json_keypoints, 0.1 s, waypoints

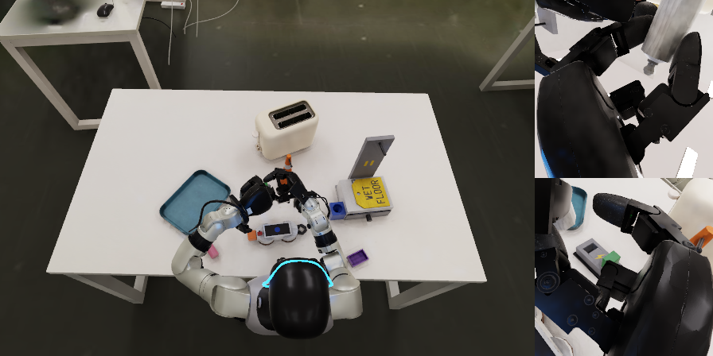R 350 56 167, -10 99 -10, 99 11 11, 38, tips 4 61 132, 2 108 128, -40 45 61. L 341 91 180, 84 16 -52, -19 98 0, 27, tips -3 -70 130, -3 -102 133, -41 -42 56. Camera -120 48 1046, 50 1 -87, 1 -100 0
{"right": {"points": [361.6, -62.8, 178.5, 321.0, 52.8, 163.5, 378.2, 59.2, 169.8], "thumb": [3.7, 60.8, 132.1], "index": [1.8, 108.0, 127.9], "middle": [-40.2, 44.5, 60.9]}, "left": {"points": [240.2, 71.9, 242.6, 336.2, 114.3, 179.8, 345.0, 67.7, 179.7], "thumb": [-2.7, -69.8, 130.3], "index": [-3.3, -102.5, 133.3], "middle": [-40.8, -41.9, 55.7]}}

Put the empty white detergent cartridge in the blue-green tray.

{"right": {"points": [334.8, -120.1, 197.8, 297.6, -7.0, 161.3, 363.4, -1.7, 172.0], "thumb": [3.8, 61.6, 132.0], "index": [1.6, 108.7, 128.0]}, "left": {"points": [232.6, 91.7, 253.6, 322.1, 120.2, 178.2, 328.4, 101.4, 181.3], "index": [-3.3, -102.6, 133.3]}}
